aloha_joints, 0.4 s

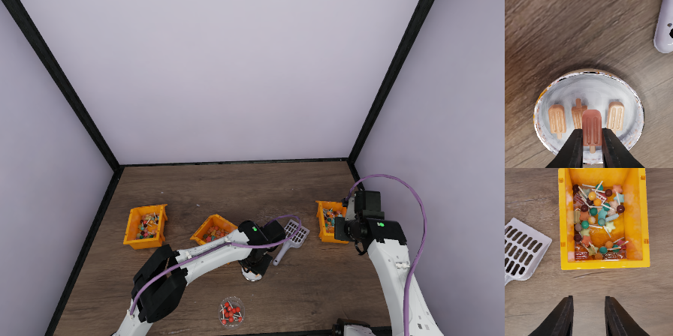R joints -10 68 61 -53 -1 -1, 289 -351 177, 48 -8 -87, -16 -99 0, 21. L joints -59 126 102 -62 -1 -23, 234 -63 40, 5 -4 -100, -57 -82 0, 12. Camera -55 -30 873, 66 -5 -75, -5 -100 1
[-1.027, 2.201, 1.781, -1.081, -0.026, -0.404, 0.14, -0.172, 1.193, 1.072, -0.933, -0.010, -0.012, 0.24]

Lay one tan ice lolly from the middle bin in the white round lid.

[-1.032, 2.220, 1.756, -1.063, -0.031, -0.401, 0.11, -0.172, 1.193, 1.072, -0.933, -0.010, -0.012, 0.24]
